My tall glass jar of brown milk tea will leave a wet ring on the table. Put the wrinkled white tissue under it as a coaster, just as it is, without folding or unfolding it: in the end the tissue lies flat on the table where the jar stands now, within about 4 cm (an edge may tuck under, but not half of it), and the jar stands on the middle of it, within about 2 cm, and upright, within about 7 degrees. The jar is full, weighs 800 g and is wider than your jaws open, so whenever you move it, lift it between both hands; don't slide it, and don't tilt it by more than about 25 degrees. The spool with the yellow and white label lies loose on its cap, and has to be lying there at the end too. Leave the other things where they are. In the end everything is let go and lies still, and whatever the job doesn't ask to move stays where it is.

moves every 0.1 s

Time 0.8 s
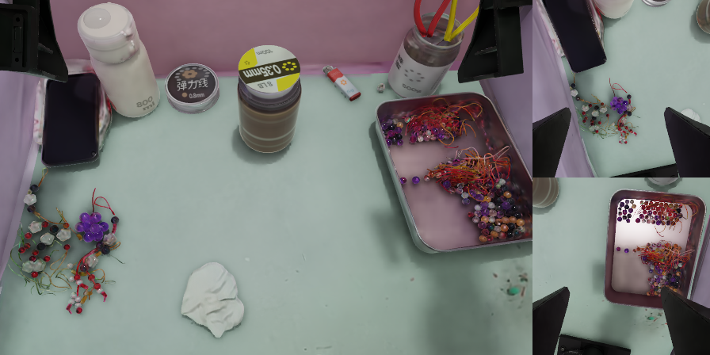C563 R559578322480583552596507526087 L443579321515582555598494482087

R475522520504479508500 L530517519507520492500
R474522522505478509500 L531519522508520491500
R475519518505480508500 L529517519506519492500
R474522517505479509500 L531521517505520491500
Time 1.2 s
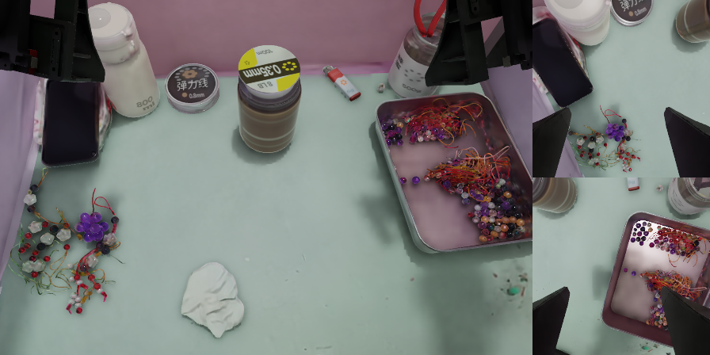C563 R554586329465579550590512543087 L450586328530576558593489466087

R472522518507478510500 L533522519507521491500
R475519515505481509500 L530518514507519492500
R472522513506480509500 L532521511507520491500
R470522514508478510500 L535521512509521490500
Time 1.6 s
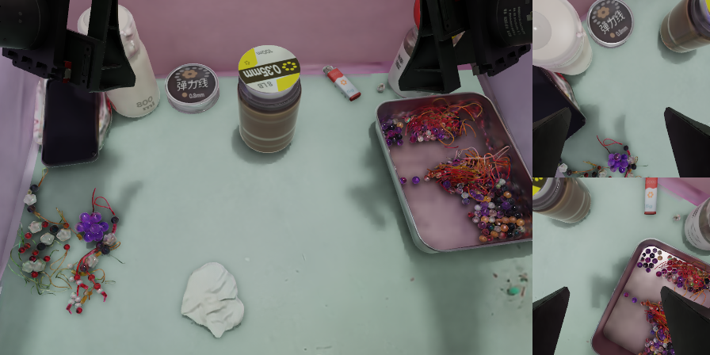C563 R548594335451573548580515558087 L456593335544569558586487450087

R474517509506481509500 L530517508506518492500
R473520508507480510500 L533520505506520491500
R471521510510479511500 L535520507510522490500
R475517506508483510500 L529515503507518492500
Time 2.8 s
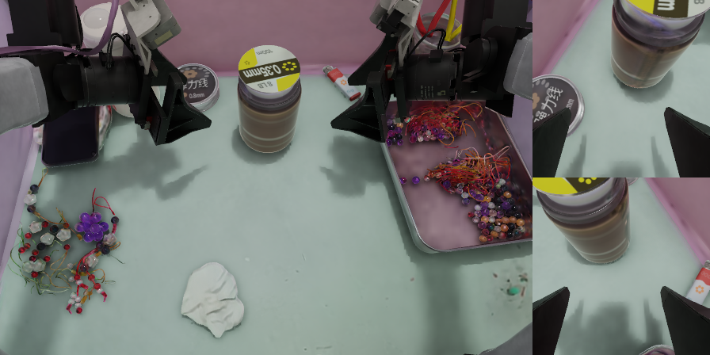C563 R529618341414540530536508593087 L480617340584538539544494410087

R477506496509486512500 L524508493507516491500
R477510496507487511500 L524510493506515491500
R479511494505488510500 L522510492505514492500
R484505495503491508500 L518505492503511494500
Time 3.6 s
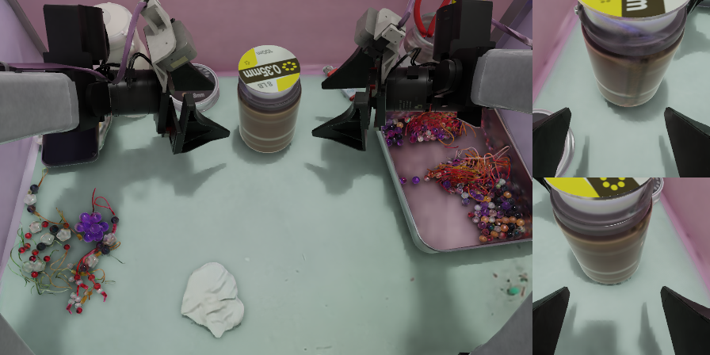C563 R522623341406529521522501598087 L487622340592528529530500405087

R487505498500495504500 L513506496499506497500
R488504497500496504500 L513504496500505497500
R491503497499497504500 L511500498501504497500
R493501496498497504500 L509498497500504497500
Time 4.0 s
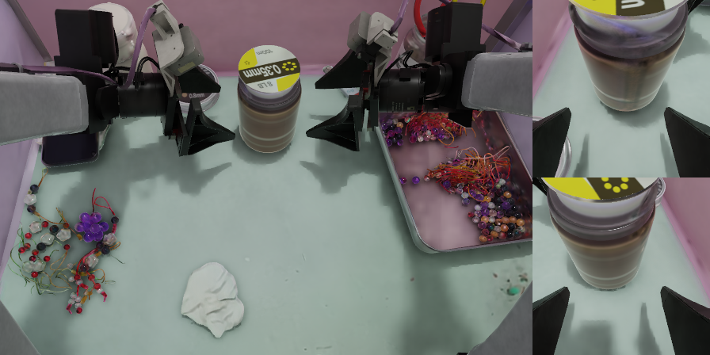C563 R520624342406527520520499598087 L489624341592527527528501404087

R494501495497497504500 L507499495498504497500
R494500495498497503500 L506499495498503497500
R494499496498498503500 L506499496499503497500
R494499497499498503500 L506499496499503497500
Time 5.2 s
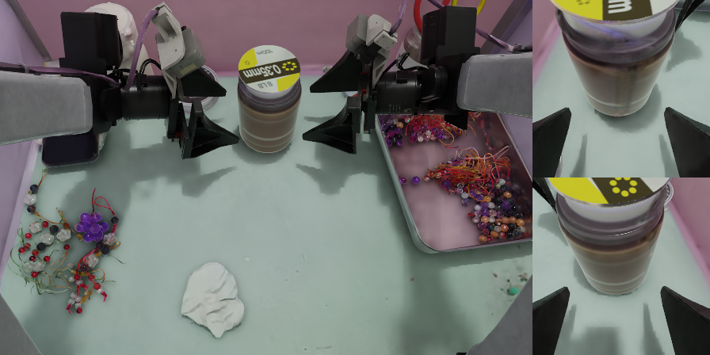C563 R518624341405525517518502598087 L491624339594525523525498403087

L499499502
L500498502
L500498502
L500498502
R495500501 L505498503
R489499501500499499500 L511497505501501500500
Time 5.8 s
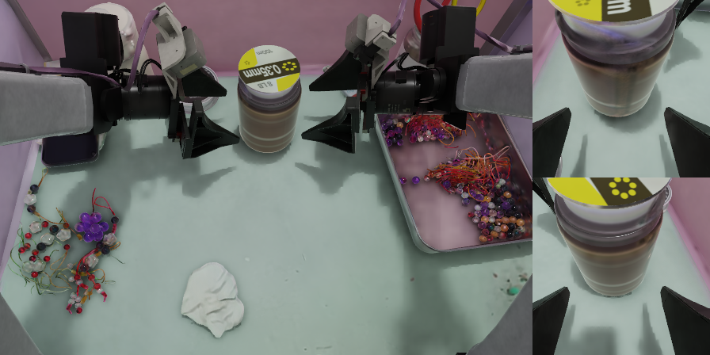C563 R517624341404524517517501598087 L492624339594525523524499403087

R484499500499498499500 L515498505
R485500501 L515499506499501500500
R489500503499500499500 L512499506
R493502503497501499500 L509499507
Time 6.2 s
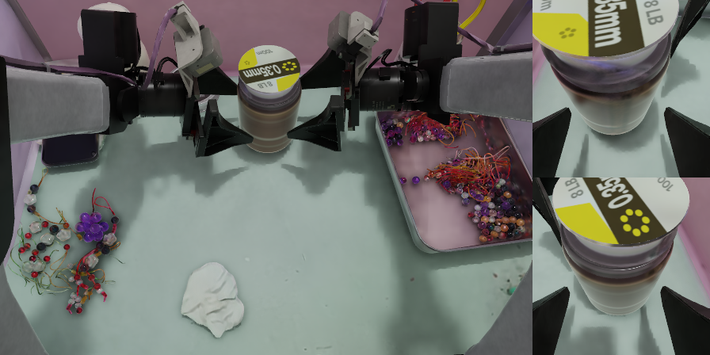C563 R512623341404523513514500599087 L497624339595524520520499402087

R494503503497501498500 L507499507499499501500
R494504504 L507499508
R493503505499500498500 L507499508
R494501506 L507500506499499502500
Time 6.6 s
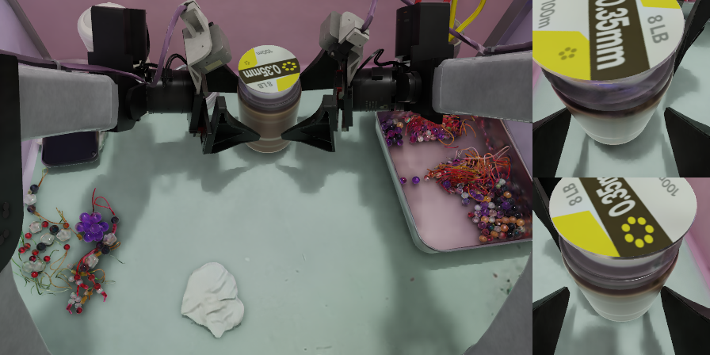C563 R510624340404524513514502599087 L499623340595524519520499402087

R495501505 L505500506
R495499505 L504500505
R496498505 L502500503
R496498505 L501500503
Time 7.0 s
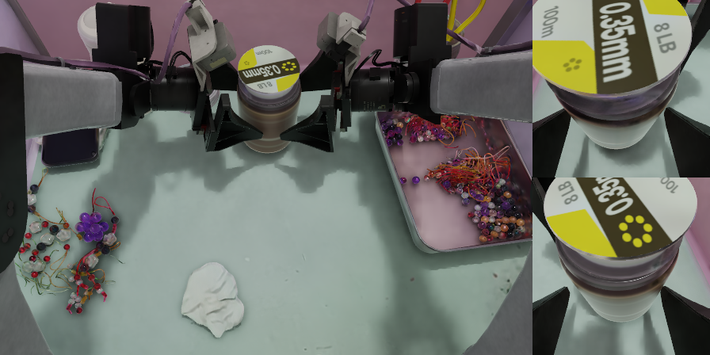C563 R510624341404525513514502599087 L500623341595524519519499402087

R496498505 L501500503
R496498505 L501500503
R497498504 L501500503
R498497503 L500501502
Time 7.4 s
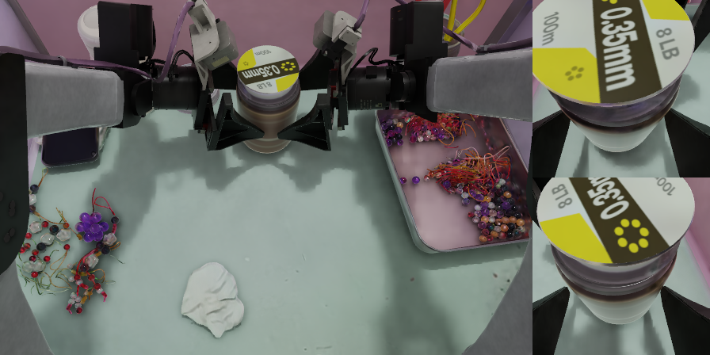C563 R509624341404525512514503599087 L500623341595525519520499402087

R500498502
R501498502
R501498502
R502498502
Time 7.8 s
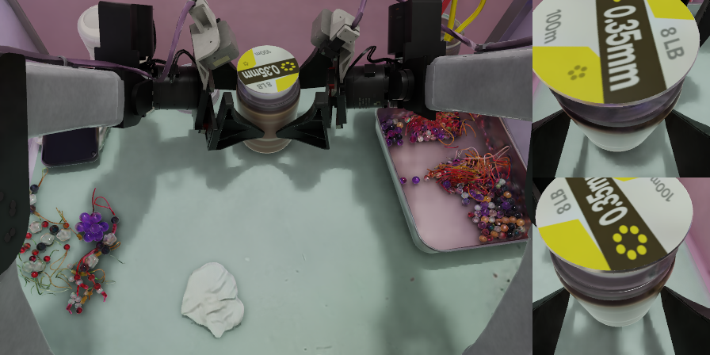C563 R508624342404525512513502599087 L500624342595525519520499402087

R502499501
hold
hold
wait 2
R501500500501500500483 L499500500500500500483
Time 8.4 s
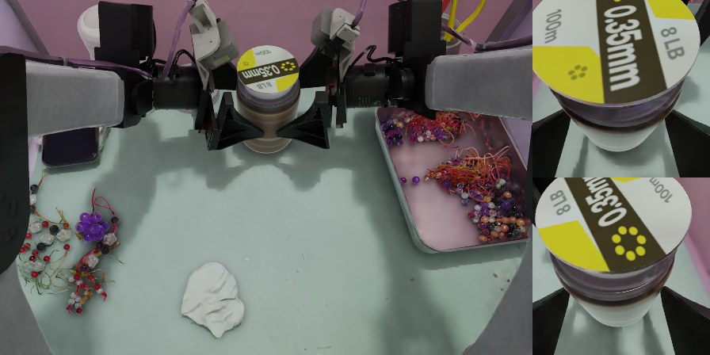C563 R508624342404526513513502599084 L500624342595525519520498402086

R501500500501500500483 L499500500500500500483
R500500499500500501489 L499499501501500500486
R500500499500500501489 L499499501500500500486
R500500498500500500489 L499500500500500500486
L499499501
L500500500
L499499500
L499499500
L499499501
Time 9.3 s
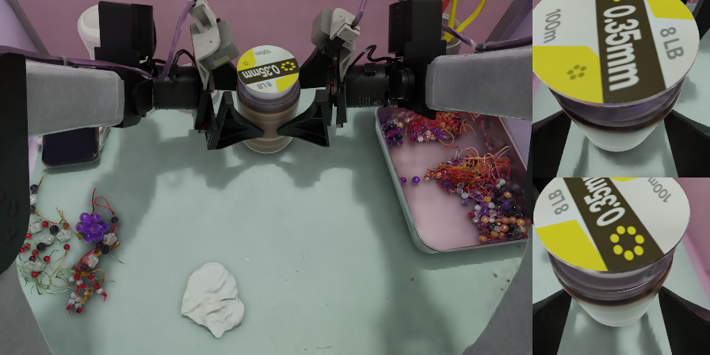C563 R508624342404525513514502599082 L500624342595525519520498402085

L500500500
R496487497502498501490 L504487499503501499490
R492475495504496503490 L508474497505503497490
R494466497505497503490 L507466498506503497490
R494458498505497503490 L506457500507503497490
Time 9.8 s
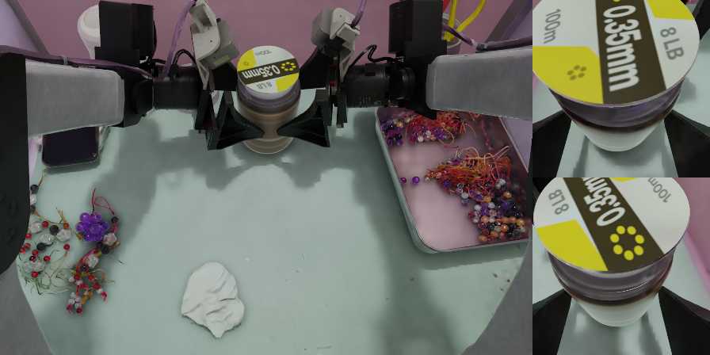C563 R508624341404526513514503599082 L501623341595526518520497402085

R496454499505497503490 L505453501507502498490
R497451502507497503490 L504450503508501498490
R507454499508500503490 L509449502510503498490
R517459495508504503490 L515450499511504498490
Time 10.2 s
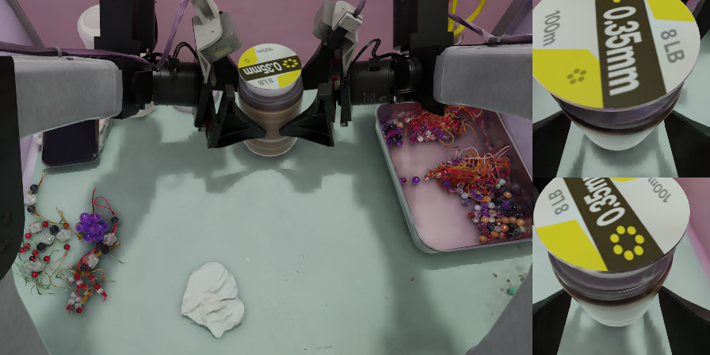C563 R510620339405528513516507599082 L502620339595527515518492402085

R522465488508505503490 L523460491510506498490
R525472483507506503490 L526472483507507498490
R525477481506506503490 L527477482506508498490
R525478480506506503490 L527478482506508498490
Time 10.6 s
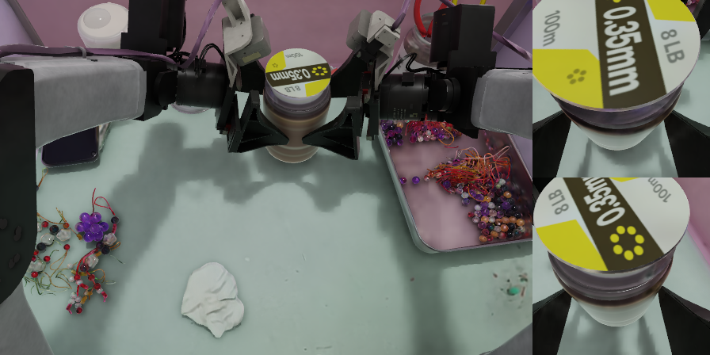C563 R519618334407528523525505597082 L511618334596526507509494401085

R525479479505506503490 L527481482505507498490
R524480477504506504490 L527483482505507498490
R524481478504505504490 L527486483504507499490
R522484478503505504490 L525490484503507499490
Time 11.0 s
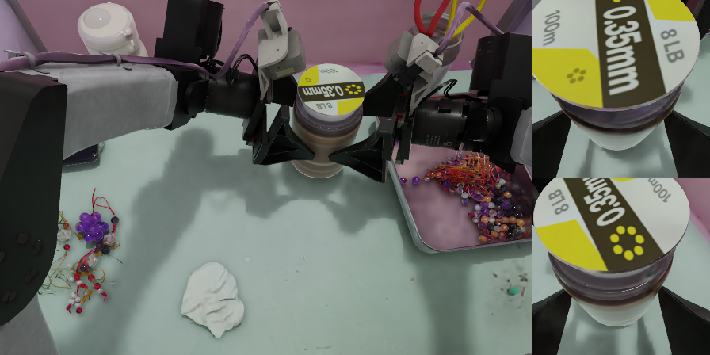C563 R528618327409528532534505594082 L521618328597526498499494400085

R514483486504503503490 L517490491504504499490
R508490492504501503490 L511495495504502499490
R505495496504500503490 L507499497504501499490
R504500495503500503490 L506502497503501499490
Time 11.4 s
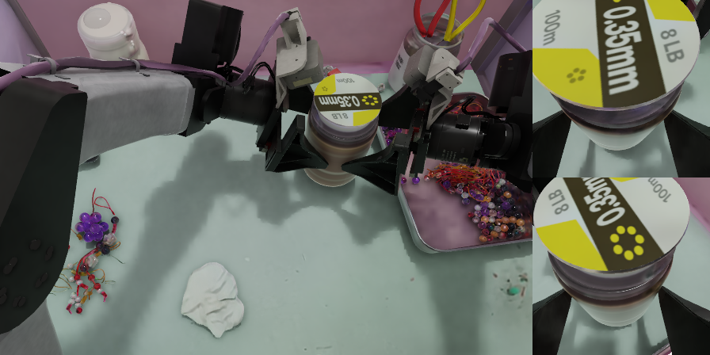C563 R532619324411527536538504592082 L525619326596526494495496400085

R503501495502500503490 L504503496
R501501497502499503490 L502503498
R499501498502498502490 L500502500
R498502499502498502490 L500503500
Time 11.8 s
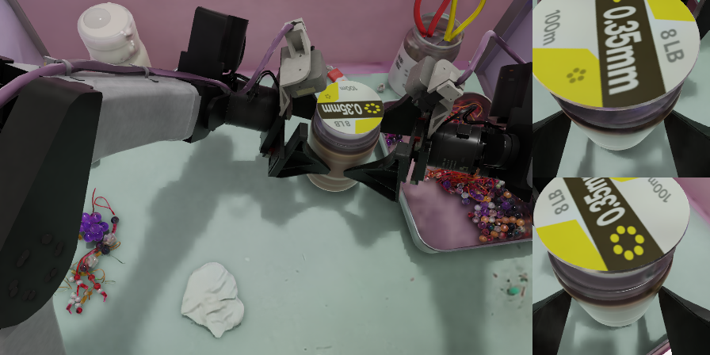C563 R533621323411527537539503592082 L526621325596526494494496400085

R498502499502498502490 L500504500
R497502499502498502490 L499504500502499499490
R497502499502498502490 L499503501
R497500499501498502490
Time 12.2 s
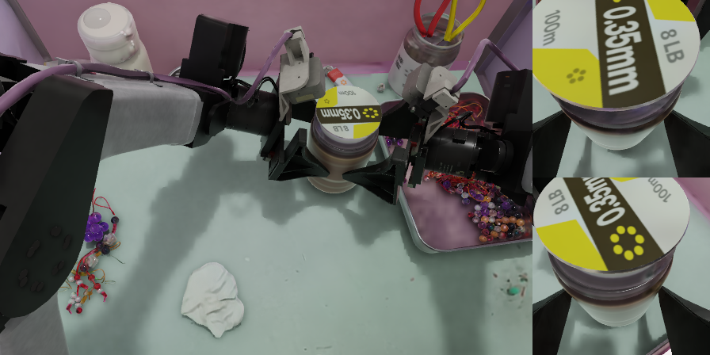C563 R533623324411528537539502592082 L526623325596526494494498400085

R497498499501498503490
R498497499501498503490 L500498499
R498497499501498503490 L499498499
R497497498500498502490 L499498499
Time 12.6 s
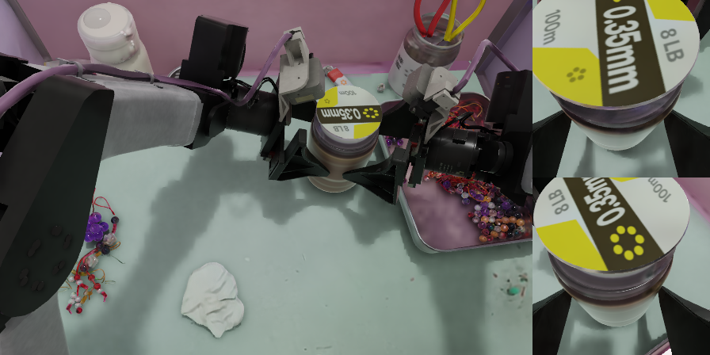C563 R534623324411527538539501592082 L526623325597525494494499400085

R497497498500498502490 L499499499
R497497498 L499498498
R498497499 L499498498
R498497499 L499499499
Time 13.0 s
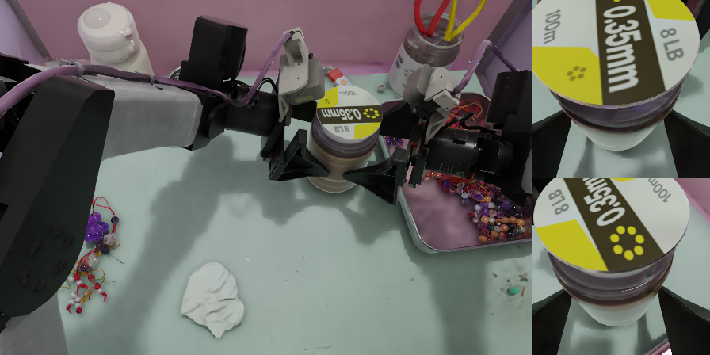C563 R534624324411527537539501592082 L526623325597525494495498400085

R498497499 L499499499
R498497500
R499497500
R499497500
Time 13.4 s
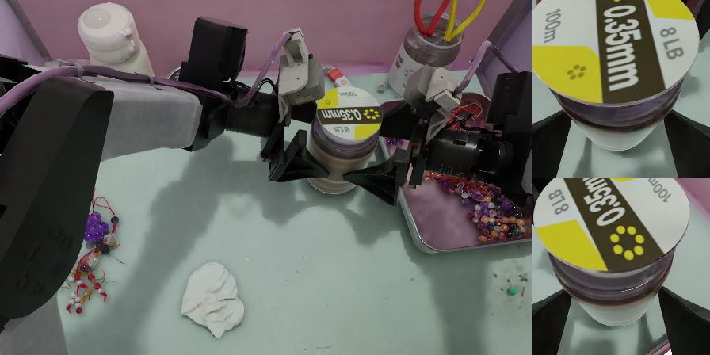C563 R534624323411527537539502592082 L526623325597525494495498400085

R499497501
R499497501
R499497501
R503494505502500501514 L492497507501499500514
R507490510503500501506 L485495514500497499500
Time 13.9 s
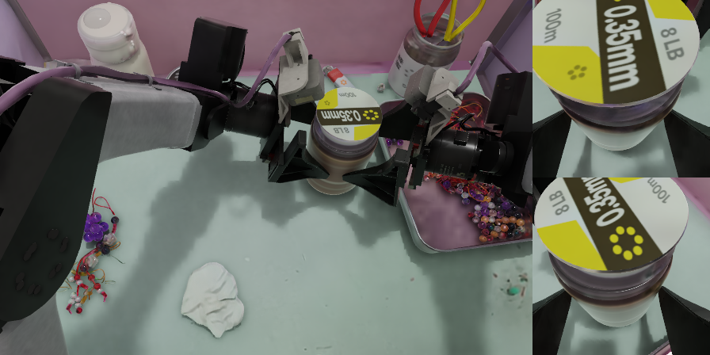C563 R533622323410524536537503593084 L525624325597526495496497400086

R515492507503502500505 L478490512502497498500
R522503503502504496500 L476483507504498497500
R532512496501507494500 L471483500505498498500
R538513494503508491500 L466489492504498498500
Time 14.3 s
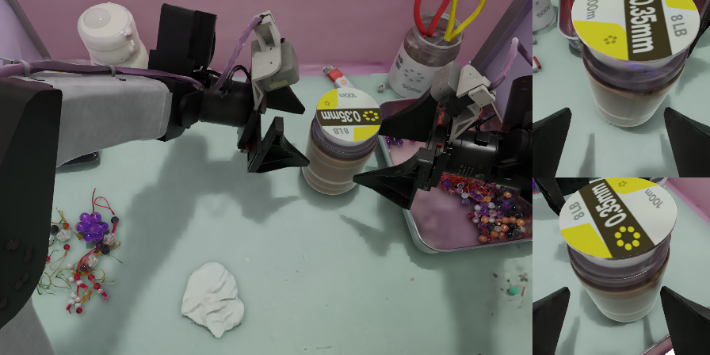C563 R537619320408518536538510592086 L516619327596526502503498400087

R534513498505507490500 L464500482502496502500
R527514502507504488500 L464507475501495504500
R520515502505502488500 L469507474502495506500
R516516502503502488500 L471506474503494507500
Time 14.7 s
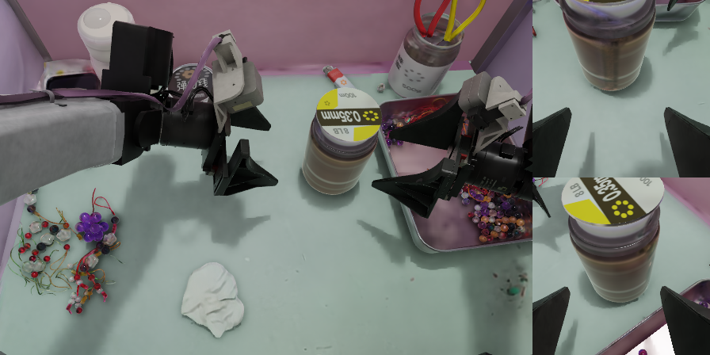C563 R543619319410517540541505591086 L505619319594532509510497401087

R513516502502502489500 L472508473502494507500
R511517501500502490500 L471509470500493507500
R510517500498502491500 L480508480500496505500
R509517499497502491500 L479507480500496505500
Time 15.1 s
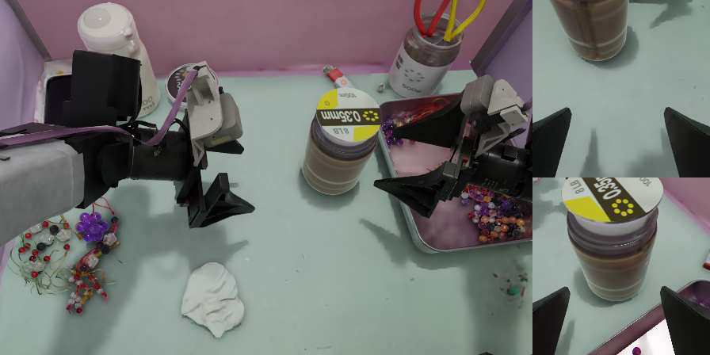C563 R543619319410517540541501591086 L497620310591539516518499402087

R509518499496502491500 L476508476499495506500
R509519498495502492500 L471508469499493507500
R509518498495502492500 L481505481501496505500
R508517499496502492500 L480506481500496505500
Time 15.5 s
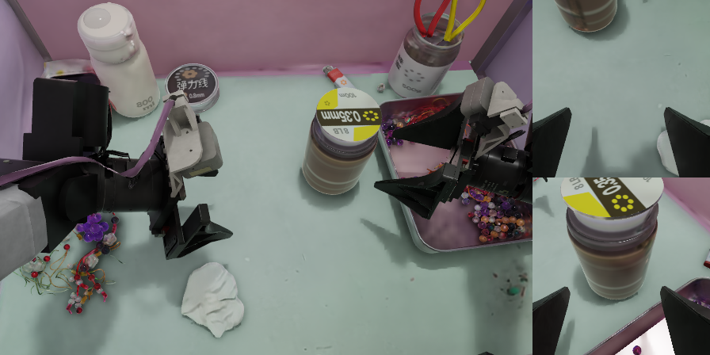C563 R543619319410517541541502591086 L489620301586546522525500403087

R508516500497502491500 L476508477498494506500
R507516499496502492500 L470508470498493507500
R506515498496502492500 L480504482500496505500
R505513498496502494500 L480505482500496505500
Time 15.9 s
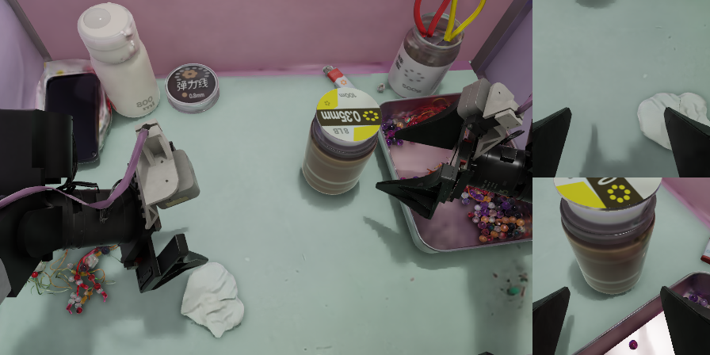C563 R545621319411521541542500591086 L481621293580553528533499406087

R503510497496501496500 L477508477498495505500
R501507496496501498500 L474507474498494506500
R500504497 L481505482500497504500
R499502497 L486510486500498504500
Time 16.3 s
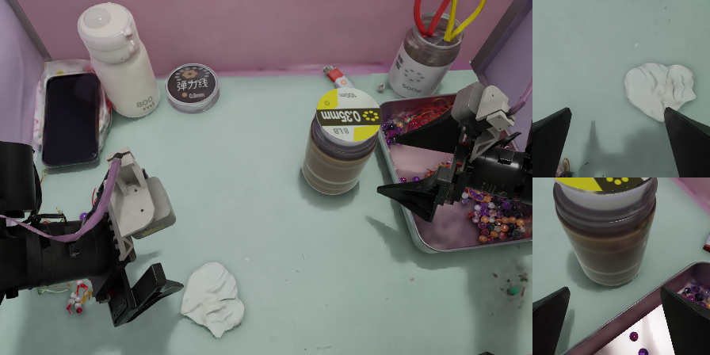C563 R546623319413525542543501590086 L474621285574559533541499409087

L490514487499499503500
L491515487498499502500
R499498500 L493513489498499501500
R499498500 L495512491498499500500
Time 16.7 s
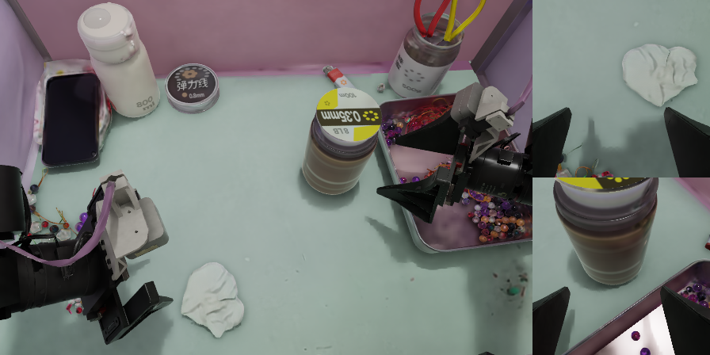C563 R545624318413526541543502590086 L470625282570562535544501410087

L497510492
L500510494
R499498500 L503510496
R499498500 L505511498
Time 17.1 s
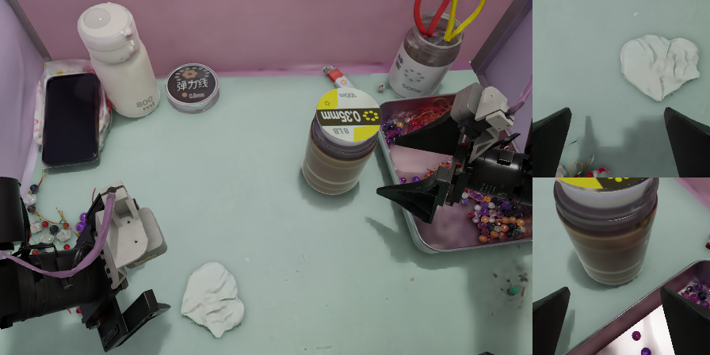C563 R545624318413526541543502590086 L469627281569563536545502411087

R499498500 L505510499
R500498501 L505508497497501498500
R500498501 L506505496496501497500
R500498501 L506504496496501497500
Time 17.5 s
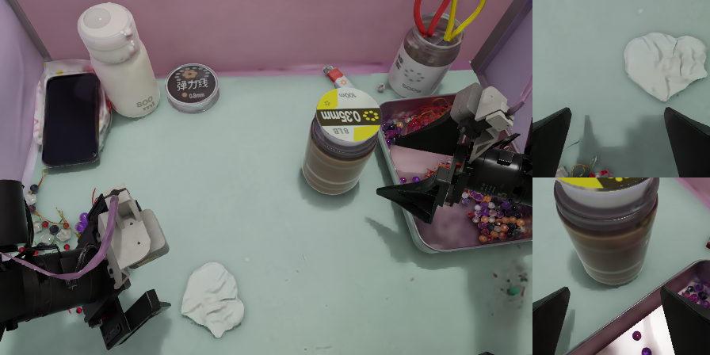C563 R545624318413526541543502590086 L469629281568563537546503411087

R500498501 L506503496497501497500
R500498501 L506503496497502497500
R500498501 L506503496497502497500
R500498501 L505503497497502497500
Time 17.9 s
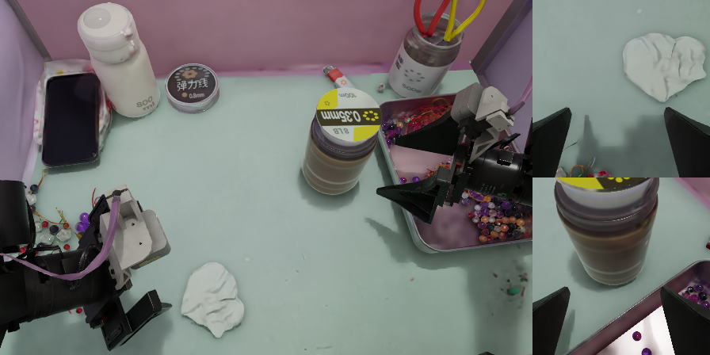C563 R545624318413525541543502590086 L469629281568563537546502411087

L504501498498501497500
L504500498
L503499499
L502499500
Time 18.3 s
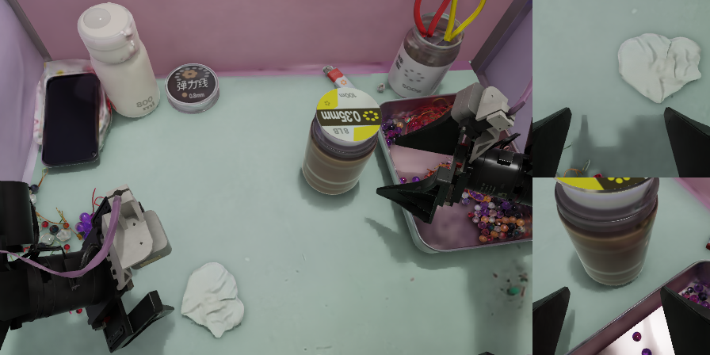C563 R545624318413525541543502590086 L470630280570563535545499411087

hold
hold
hold
hold
hold
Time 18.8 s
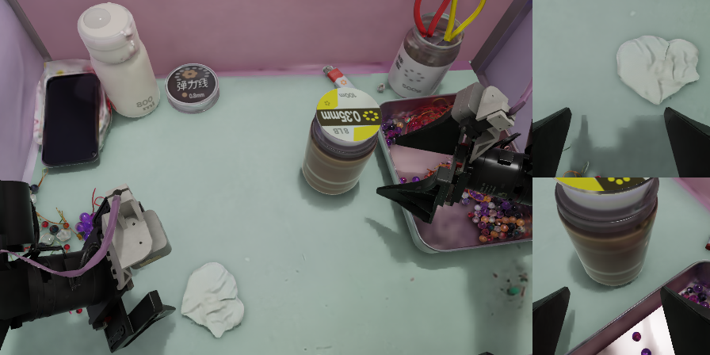C563 R545623318413525542543502590086 L471630280570562535545499411087

L506503503501500501460
L513506506501500501460
L519510504498499500466
L517513502495496501488
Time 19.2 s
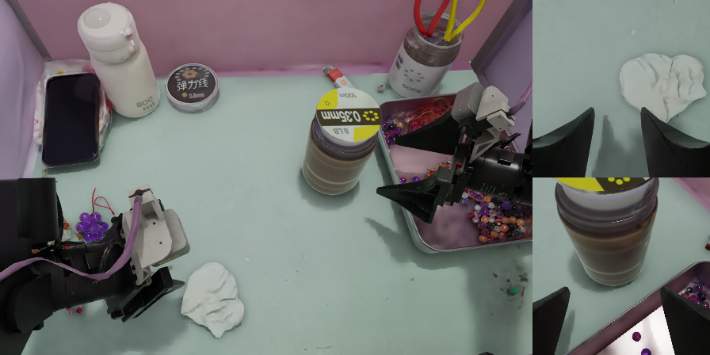C563 R545623318413525542543502590086 L476630283573559535540504409040

L513514502493495501493
L505512500493494502500
L501514499493494503500
L500515500495495503500
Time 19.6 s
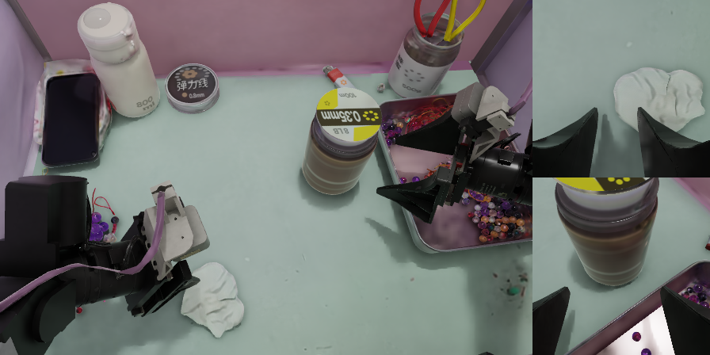C563 R545623318413525542543502590086 L480633284573560534541501409037

L500515501497496503500
L499514500497496503500
L498511500497496503500
L497511500498496503500
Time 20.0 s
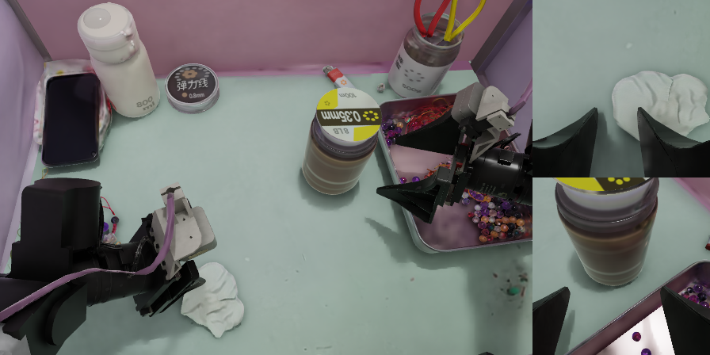C563 R545623318413525542543502590086 L482636284573560534543500409037

L497512501498497503500
L496513500498497503500
L496511500498497503500
L496508500499498503500
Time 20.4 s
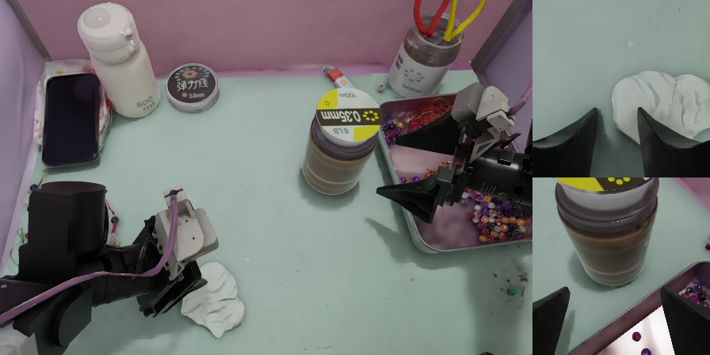C563 R545623318413525542543502590086 L482638285572560534543499410037

L496506500499498503500
L495505500499498503500
L495505500499498503500
L496505500499498503500
L496505500499498503500
L496505500499498503500
L496504499499498503500
L497504499
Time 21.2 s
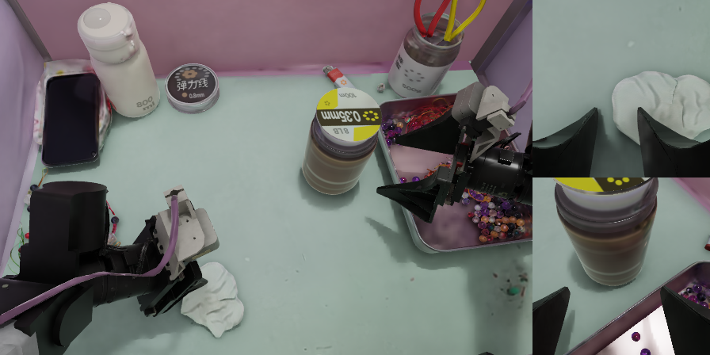C563 R545623318413525542543502590086 L482638285572560534543499410036

L497504499
L497504499
L497504499
L497504499
L497504499
L497504499
L497504499
L497504499499498502464
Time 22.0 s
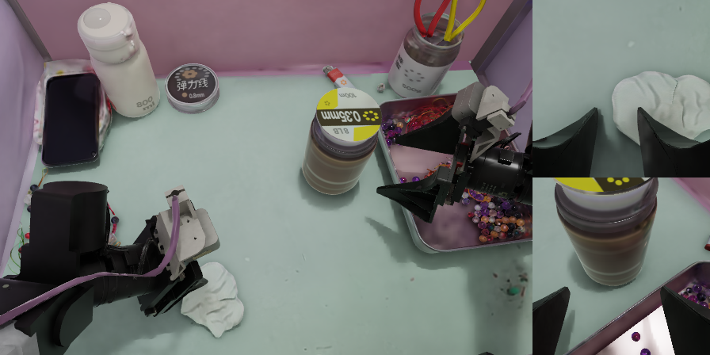C563 R545623318413525542543502590086 L482638285572561535543500410027

L497503499499498502464
L498503498498499501483
L499502497498499501491
L499502498498499501491
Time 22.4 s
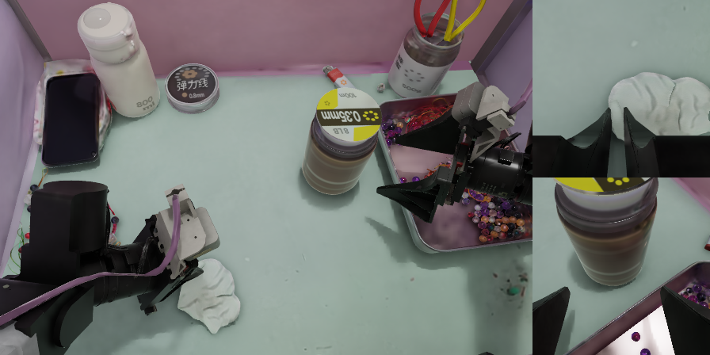C563 R545623318413525542543502590086 L482638285571561535544500410011

L500501499499500501491
hold
L500500499
hold
L501499500
hold
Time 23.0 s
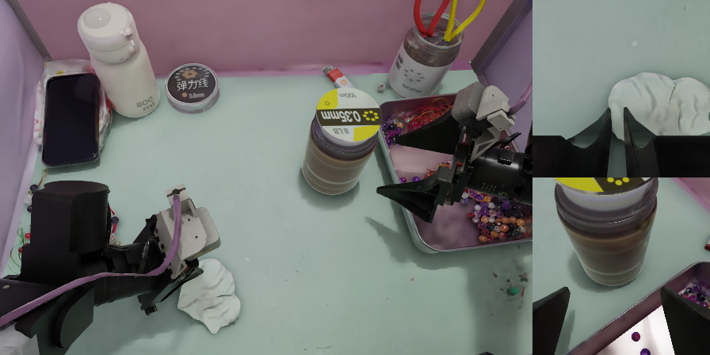C563 R545623318413525542543502590086 L482638285571561535544500410011

hold
L501498500
L502498500
L502498500
